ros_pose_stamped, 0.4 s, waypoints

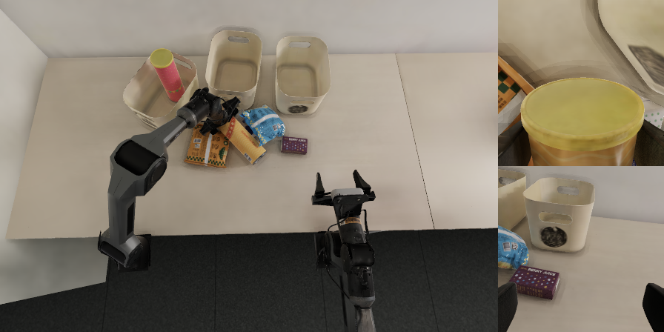R 181 -292 177, 96 1 -29, 3 -100 7, 95. L 417 33 56, 23 -16 -96, 61 -75 27, 67. Camera -20 -35 919, 30 -1 -95, -2 -100 1
right_pose: {position: {x: 0.1808, y: -0.2917, z: 0.1773}, orientation: {x: 0.801, y: 0.035, z: 0.597, w: 0.020}}
right_gripper: {position: 0.0950}
left_pose: {position: {x: 0.4173, y: 0.0335, z: 0.0561}, orientation: {x: 0.931, y: 0.338, z: 0.081, w: 0.114}}
left_gripper: {position: 0.0665}

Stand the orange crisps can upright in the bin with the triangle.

right_pose: {position: {x: 0.1808, y: -0.2917, z: 0.1774}, orientation: {x: 0.801, y: 0.035, z: 0.597, w: 0.020}}
left_pose: {position: {x: 0.4112, y: 0.0487, z: 0.1157}, orientation: {x: 0.936, y: 0.309, z: 0.108, w: 0.130}}
left_gripper: {position: 0.0561}
